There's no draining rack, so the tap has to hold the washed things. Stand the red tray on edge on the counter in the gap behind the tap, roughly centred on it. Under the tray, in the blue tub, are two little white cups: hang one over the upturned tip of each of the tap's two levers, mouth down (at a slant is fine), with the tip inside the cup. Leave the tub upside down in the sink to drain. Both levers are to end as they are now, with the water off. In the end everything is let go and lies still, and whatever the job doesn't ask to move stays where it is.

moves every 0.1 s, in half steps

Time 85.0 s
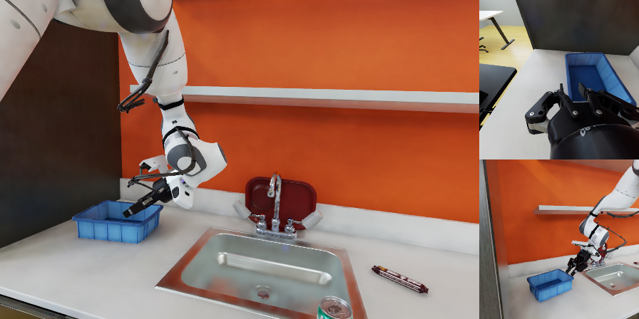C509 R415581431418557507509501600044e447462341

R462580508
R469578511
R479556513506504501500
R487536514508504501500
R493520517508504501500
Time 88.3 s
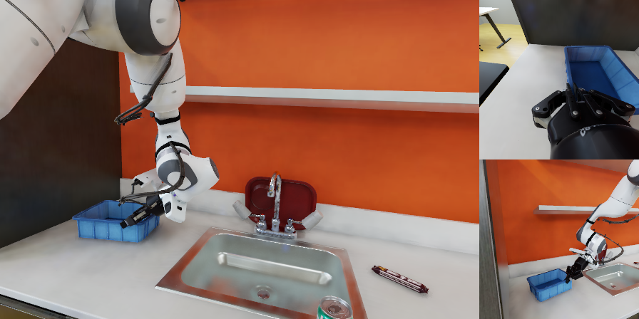C509 R411590433418557509511499599012e448465345

R541360476496502485490
R580362452490504463490
R611378428486508442490
R636400406481512427490
R647418400482516416490
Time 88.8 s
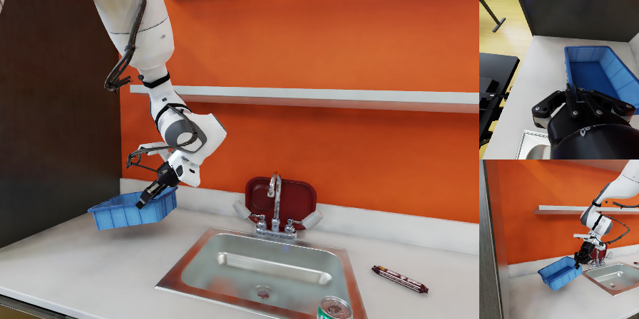C509 R429572426437577506512502599012e440452329

R652430400482518410490
R650434405485518409490
R647438411487518409490
R649442416488516412490
R652454424489516415490
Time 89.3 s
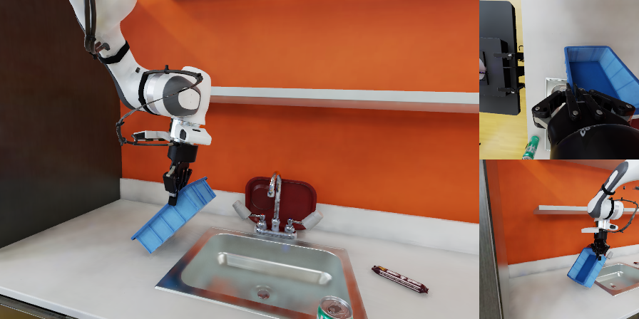C509 R459563408489599497521505598012e428443311

R656464432492514418490
R661480441492510423490
R665492445491508424490
R672506450491506429490
R674516460492504431490
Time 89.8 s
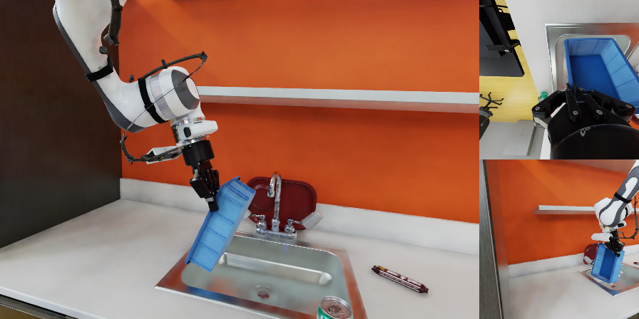C509 R490561394538591486526504596012e427442308

R674528470493502436490
R674536479492502438490
R664552488491502440490
R657564495492500438490
R633590505490502437490
